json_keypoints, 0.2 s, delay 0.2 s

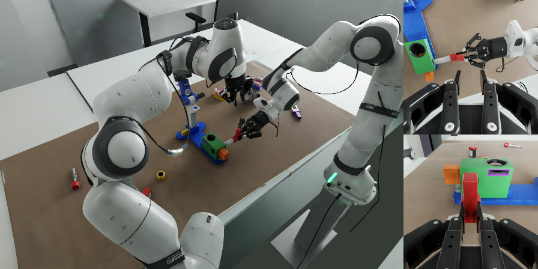R 368 -90 61, -2 97 -25, 100 2 0, 17. L 373 -65 274, 3 -31 -95, -17 -94 30, 33. Camera -175 522 868, 57 -42 -70, -59 -81 0
{"right": {"points": [369.6, -206.3, 91.5, 349.5, -90.5, 61.3, 386.0, -89.9, 61.3]}, "left": {"points": [368.9, -27.5, 387.8, 368.4, -89.8, 281.9, 377.6, -39.9, 265.8]}}

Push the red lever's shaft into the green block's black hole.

{"right": {"points": [370.7, -198.2, 92.0, 358.0, -82.3, 61.6, 378.4, -82.0, 61.3]}, "left": {"points": [368.8, -27.4, 387.9, 368.3, -90.0, 282.1, 377.6, -39.7, 265.9]}}
